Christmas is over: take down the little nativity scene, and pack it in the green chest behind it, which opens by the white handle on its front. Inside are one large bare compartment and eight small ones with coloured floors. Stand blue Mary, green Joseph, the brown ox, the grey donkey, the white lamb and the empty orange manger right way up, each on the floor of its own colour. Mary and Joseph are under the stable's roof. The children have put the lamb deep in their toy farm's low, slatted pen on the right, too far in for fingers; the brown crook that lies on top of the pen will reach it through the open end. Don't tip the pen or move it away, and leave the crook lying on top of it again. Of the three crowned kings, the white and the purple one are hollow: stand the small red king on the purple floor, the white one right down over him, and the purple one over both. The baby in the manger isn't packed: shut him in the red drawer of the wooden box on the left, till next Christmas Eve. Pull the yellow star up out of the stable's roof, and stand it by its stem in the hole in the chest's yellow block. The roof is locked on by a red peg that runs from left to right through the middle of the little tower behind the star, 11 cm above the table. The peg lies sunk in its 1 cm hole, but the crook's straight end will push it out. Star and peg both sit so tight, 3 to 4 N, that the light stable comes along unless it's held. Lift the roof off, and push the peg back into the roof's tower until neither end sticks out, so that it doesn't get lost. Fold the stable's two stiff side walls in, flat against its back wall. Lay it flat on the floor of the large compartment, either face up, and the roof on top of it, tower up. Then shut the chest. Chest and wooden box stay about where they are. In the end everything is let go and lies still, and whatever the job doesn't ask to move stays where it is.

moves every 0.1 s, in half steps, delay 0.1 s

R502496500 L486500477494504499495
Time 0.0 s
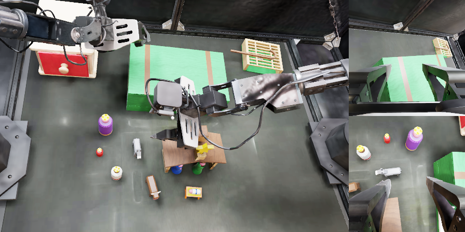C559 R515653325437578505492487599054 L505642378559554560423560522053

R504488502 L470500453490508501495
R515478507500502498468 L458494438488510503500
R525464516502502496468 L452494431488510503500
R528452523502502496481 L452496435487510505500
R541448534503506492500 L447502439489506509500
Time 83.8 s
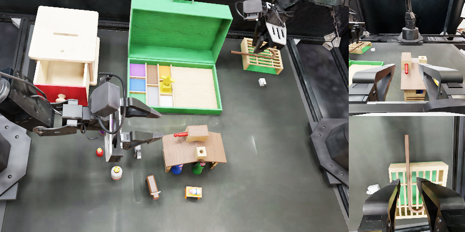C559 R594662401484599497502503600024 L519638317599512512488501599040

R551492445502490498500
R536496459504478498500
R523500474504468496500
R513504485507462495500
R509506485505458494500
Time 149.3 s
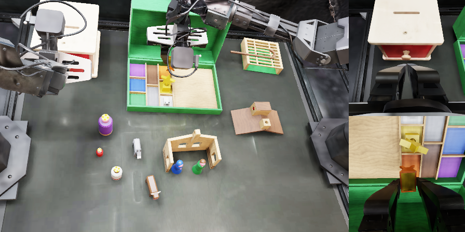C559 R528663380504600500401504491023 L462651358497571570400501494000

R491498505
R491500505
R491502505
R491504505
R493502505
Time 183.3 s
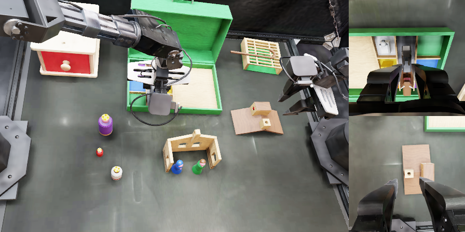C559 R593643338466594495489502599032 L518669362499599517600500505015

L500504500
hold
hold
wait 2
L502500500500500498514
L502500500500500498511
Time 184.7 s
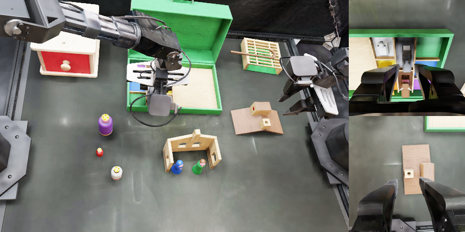C559 R593643338466594495489502599032 L516669362498599516600501506025

L510410483
L511434487
L509460493
L496472474500498496500
L489470451499494494500
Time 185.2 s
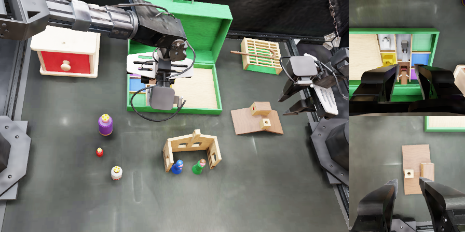C559 R593643338466594495489502599032 L516658359497599516600502507025

L476472430494492495500
L469476421494492495500
L470480429494494495500
L468484431494492497512
L464484428492490497512
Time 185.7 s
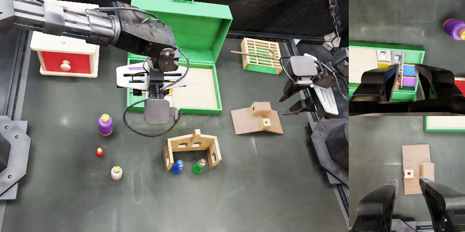C559 R593643338466594495489502599032 L511653346500599513599498514027

L464486428492490497507
L460492428492490497500
L455500427492488497500
L456502434492488497500
L452514437490486497500
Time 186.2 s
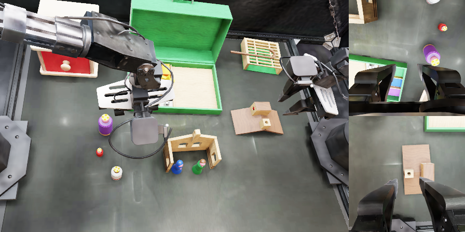C559 R593643338466594495489502599032 L503652331501600507597497524036

L445522441490484499500
L447528447490484499500
L450532457490486501500
L453536466492486501500
L458536474494488501500
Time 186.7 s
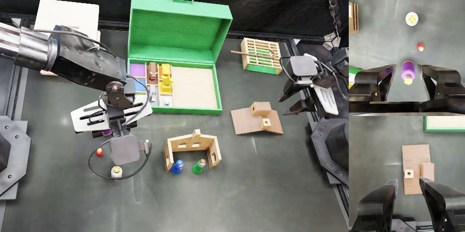C559 R593643338466594495489502599032 L492656320502600501593498536036

L466530477494490501500
L476522482496494502500
L485522489
L491524493
L493526493
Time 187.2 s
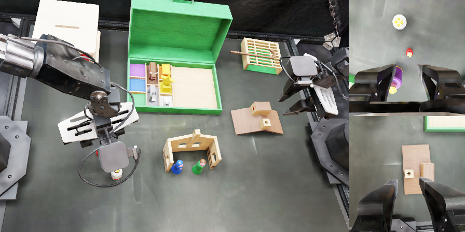C559 R593642339466594495489502599032 L487661317502600498591499542036

L493526493
L491526493498498504500
L491524493
L490524495
L492518495
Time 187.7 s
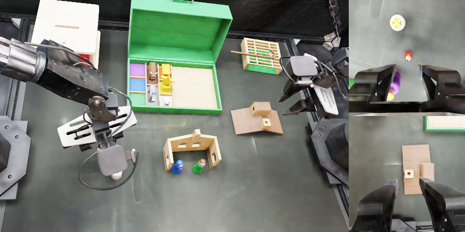C559 R593642339466594495489502599032 L487664317503600498590499543036

L492514497
L494510497
L492510497
L492510497
L494508497
L496504498
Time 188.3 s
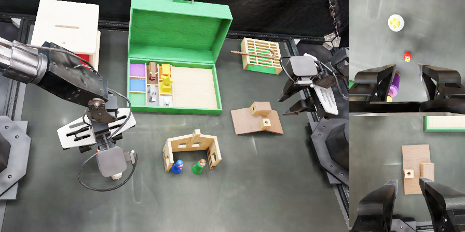C559 R593642339466594495489502599032 L486666316502600497590499543036

L494504497
hold
hold
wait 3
L502512500
L500522498
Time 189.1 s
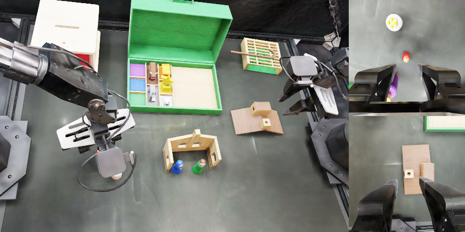C559 R593642339466594495489502599032 L486667316501600497590500543036

L500524498
L500516498
L500512500
L502514500
L502516500
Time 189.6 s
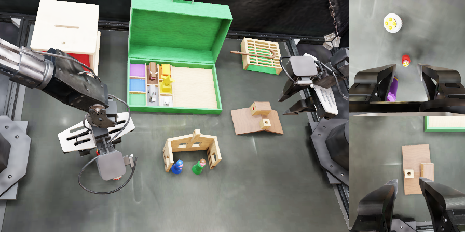C559 R593642339466594495489502599032 L486671316501600497590500543036

L500516500
L500516500
L500510500
L500504500
hold
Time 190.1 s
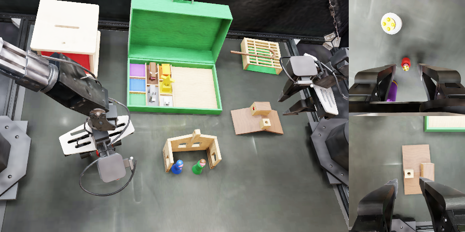C559 R593642339466594495489502599032 L486674316501600497590500543036

hold
L500500500500502498471
L500500500500502500471
L500500500500500500483
L500500500500500500493
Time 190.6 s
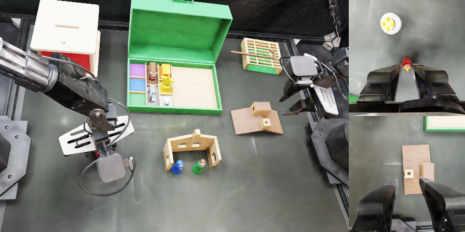C559 R593642339466594495489502599032 L486674316501600497590500543015

L502498500500500498493
L500500500500500500493
L500470500
L502442500
L524434498500486498490
L548438498500470496490
L561452512500462496490
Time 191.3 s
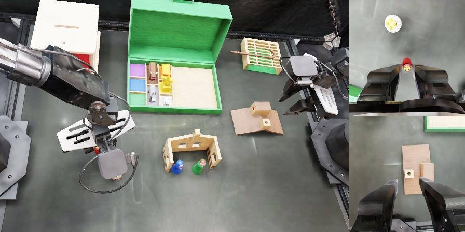C559 R593642339466594495489502599032 L486667315500600496588502548015

L564464528500460496490
L555476553502462498490
L547484573500462498490
L541488574502468498490
L535492578500472496490
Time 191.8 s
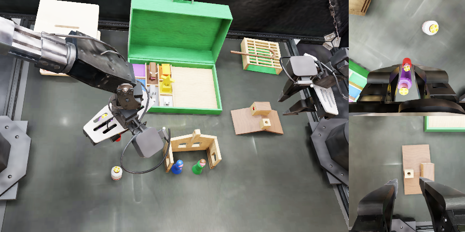C559 R593642339466594495489502599032 L496662323501600497572501570015

L530494583502476496490
L528494589502476496490
L526496593502478498490
L526494591502480496490
L526496591502482496490
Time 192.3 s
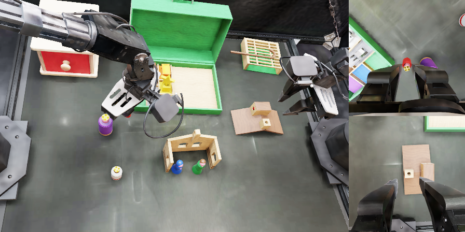C559 R593642339466594495489502599032 L501662339501600497558501581015

L524494593502484496490
L522496592500484496490
L520496592502484496490
L518496592502484496490
L514496588502488498490
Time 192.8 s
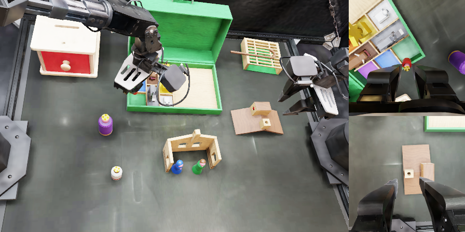C559 R593642339466594495489502599032 L504664357502600497548502588015

L510494567502492498490
L509494559502494496490
L507494553502496496490
L507492551504498496490
L504490541
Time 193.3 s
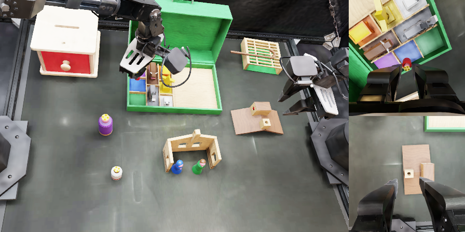C559 R593642339466594495489502599032 L505665369501600497545502589015

L505490537
L505488535
L503490532
L503488532
L503488530
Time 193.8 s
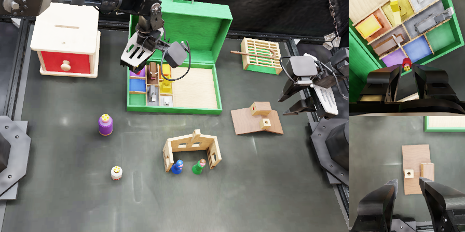C559 R593642339466594495489502599032 L505666374501600497545502589015

L503488530
L505488531
L504486524
L504486518
L505486514
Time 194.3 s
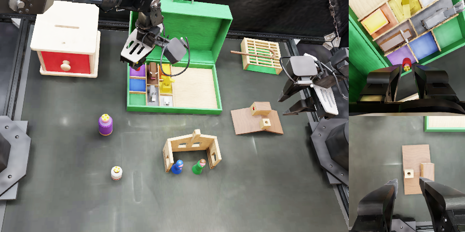C559 R593642339466594495489502599032 L505666377501600497544502590015

L505486514
L505486513
L505484513
L503488512
L503490508
L504492504
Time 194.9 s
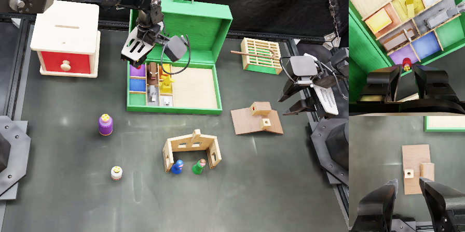C559 R593642339466594495489502599032 L505666378502600498544501590015

L500494502
L500494500
L502494502
L500496500
hold
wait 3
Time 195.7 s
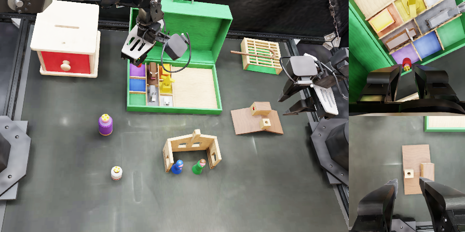C559 R593642339466594495489502599032 L505665379503600499544500590015

hold
L495508493498500502490
L489514489496500504490
L493524491
L496530496498500500490
L498530498
L496536496
L493538493
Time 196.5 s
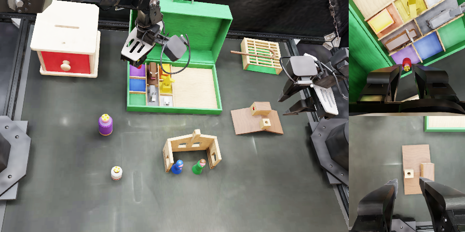C559 R593642339466594495489502599032 L506666379504600499544499590015

L493538493
L493538493495500506490
L493536493
L493530493
L493524493
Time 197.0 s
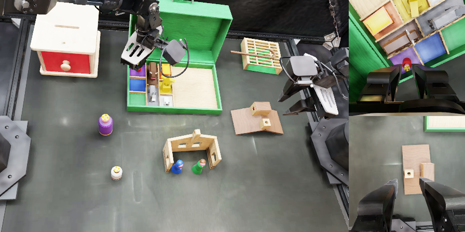C559 R593642339466594495489502599032 L506670379504600499544499590015

L491522493
L493520493
L498516496498500502490
L500514500
L500510500
L500508498
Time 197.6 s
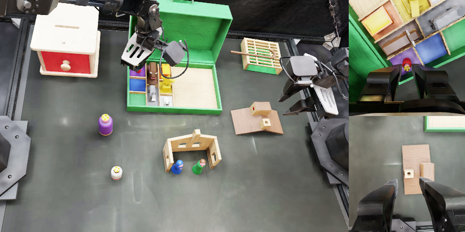C559 R593642339466594495489502599032 L506671379503600499544500590015

L500506500
L500508500
L500506500
L500506500
L500504500
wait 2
